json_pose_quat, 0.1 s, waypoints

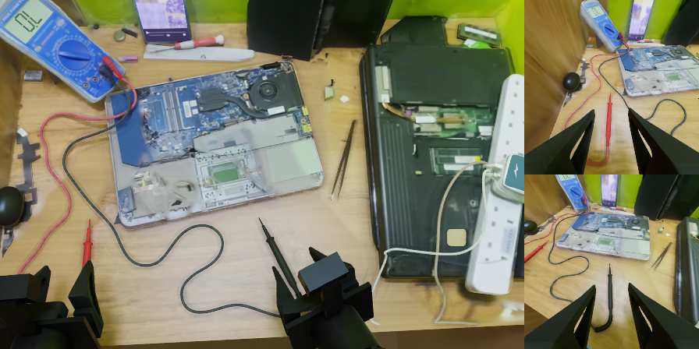R 364 -51 78, 76 34 -56, 39 -92 -2, 50. L 368 230 82, 84 1 -54, 3 -100 2, 50. Camera 313 14 627, 30 -5 -95, -5 -100 3
{"right": {"position": [0.364, -0.051, 0.078], "rotation": [0.103, -0.865, -0.174, -0.460], "gripper": 0.050}, "left": {"position": [0.368, 0.230, 0.082], "rotation": [0.002, 0.877, 0.019, 0.480], "gripper": 0.050}}

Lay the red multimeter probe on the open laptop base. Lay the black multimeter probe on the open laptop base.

{"right": {"position": [0.365, -0.049, 0.073], "rotation": [0.100, -0.865, -0.180, -0.458], "gripper": 0.049}, "left": {"position": [0.363, 0.233, 0.073], "rotation": [-0.003, 0.882, 0.020, 0.471]}}
